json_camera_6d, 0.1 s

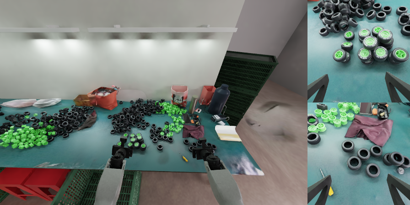R 332 338 793, 4 3 100, 99 -11 -4, 89. L -213 326 790, -7 2 100, 99 13 7, 89. Base. Head 0 36. Camera 888, 0 -81 -59
{"right": {"position": [0.332, 0.338, 0.793], "rotation": [-0.105, -0.994, 0.036, 0.994, -0.107, -0.036], "gripper": 0.089}, "left": {"position": [-0.213, 0.326, 0.790], "rotation": [0.126, -0.991, 0.032, 0.989, 0.128, 0.069], "gripper": 0.089}, "base": [0.000, 0.000, 0.000], "head": [0.000, 0.620]}

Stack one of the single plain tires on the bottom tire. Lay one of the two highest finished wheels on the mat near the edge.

{"right": {"position": [0.332, 0.337, 0.793], "rotation": [-0.105, -0.994, 0.034, 0.994, -0.106, -0.036], "gripper": 0.089}, "left": {"position": [-0.213, 0.326, 0.790], "rotation": [0.126, -0.991, 0.032, 0.989, 0.128, 0.069], "gripper": 0.089}, "base": [0.010, 0.000, 0.000], "head": [0.000, 0.620]}
